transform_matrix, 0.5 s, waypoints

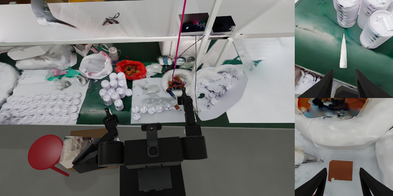R 503 -305 30, 54 0 -84, 1 -100 0, 53. L 366 282 92, 65 17 -74, 26 -97 1, 37. Camera -182 32 1351, 48 -3 -88, -8 -100 -1
right matrix: 0.840 0.006 0.542 0.503 0.004 -1.000 0.004 -0.305 0.543 -0.001 -0.840 0.030; gripper: 0.053
left matrix: 0.711 0.261 0.653 0.366 0.199 -0.965 0.169 0.282 0.675 0.010 -0.738 0.092; gripper: 0.037

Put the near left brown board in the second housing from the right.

right matrix: 0.837 -0.056 0.545 0.506 -0.050 -0.998 -0.027 -0.298 0.546 -0.004 -0.838 0.028; gripper: 0.054
left matrix: 0.720 0.263 0.643 0.366 0.201 -0.965 0.170 0.281 0.665 0.006 -0.747 0.091; gripper: 0.038
